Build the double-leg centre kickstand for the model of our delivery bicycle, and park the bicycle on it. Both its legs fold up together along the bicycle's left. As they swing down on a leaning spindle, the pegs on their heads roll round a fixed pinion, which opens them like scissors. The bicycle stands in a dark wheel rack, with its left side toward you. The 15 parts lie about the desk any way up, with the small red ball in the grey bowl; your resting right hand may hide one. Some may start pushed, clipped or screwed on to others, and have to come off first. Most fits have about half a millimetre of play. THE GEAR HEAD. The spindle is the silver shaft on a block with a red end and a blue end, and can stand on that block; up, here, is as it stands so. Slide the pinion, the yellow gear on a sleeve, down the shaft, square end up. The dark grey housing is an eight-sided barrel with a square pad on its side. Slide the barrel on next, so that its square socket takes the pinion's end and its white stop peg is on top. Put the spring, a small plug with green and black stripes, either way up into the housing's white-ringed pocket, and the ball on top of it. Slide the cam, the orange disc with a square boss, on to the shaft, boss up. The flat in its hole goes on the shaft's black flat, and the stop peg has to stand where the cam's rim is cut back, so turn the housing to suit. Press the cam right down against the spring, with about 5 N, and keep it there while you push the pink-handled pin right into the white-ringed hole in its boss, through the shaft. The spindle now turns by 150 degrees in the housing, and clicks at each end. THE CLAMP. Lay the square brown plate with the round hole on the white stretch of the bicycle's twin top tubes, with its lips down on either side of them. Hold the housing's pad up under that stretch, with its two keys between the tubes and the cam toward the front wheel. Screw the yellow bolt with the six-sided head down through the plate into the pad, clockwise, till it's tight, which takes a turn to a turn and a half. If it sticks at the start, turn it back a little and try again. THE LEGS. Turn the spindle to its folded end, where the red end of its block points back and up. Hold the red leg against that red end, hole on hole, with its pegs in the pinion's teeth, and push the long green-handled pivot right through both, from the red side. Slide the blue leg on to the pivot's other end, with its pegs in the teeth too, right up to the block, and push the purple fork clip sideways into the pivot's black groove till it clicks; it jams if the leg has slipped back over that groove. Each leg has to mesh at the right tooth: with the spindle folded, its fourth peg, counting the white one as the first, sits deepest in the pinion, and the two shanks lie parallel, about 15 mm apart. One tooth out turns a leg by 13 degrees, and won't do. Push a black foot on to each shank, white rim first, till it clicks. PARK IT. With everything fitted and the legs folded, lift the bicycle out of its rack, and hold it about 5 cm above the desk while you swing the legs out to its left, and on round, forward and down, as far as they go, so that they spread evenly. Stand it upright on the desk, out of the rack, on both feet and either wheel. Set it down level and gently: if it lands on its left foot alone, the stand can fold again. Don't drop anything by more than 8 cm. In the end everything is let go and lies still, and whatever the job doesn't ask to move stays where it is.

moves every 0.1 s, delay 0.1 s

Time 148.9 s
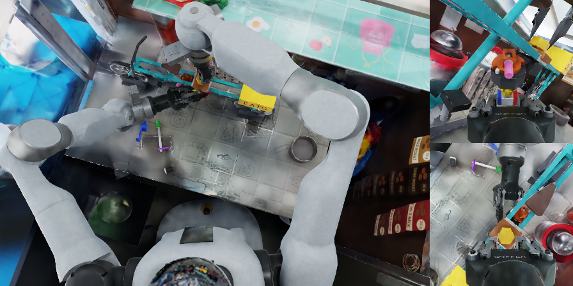C580 R489743348500600501466499594034e556648293 L490774350594508534533451419038e388690282

R500499501501525500514
R504498503502509498510e484482490
R505498502501501498507
R503498502 L499502500
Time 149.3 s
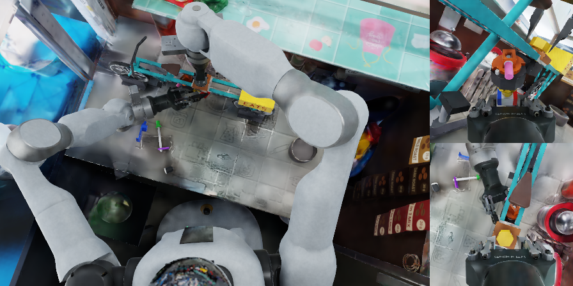C580 R488744348499600501495499600043e551641290 L491773350594508534533451419038e388690282

R502498502 L499502500
R501497502 L499502500
R501497502
R501498501
hold
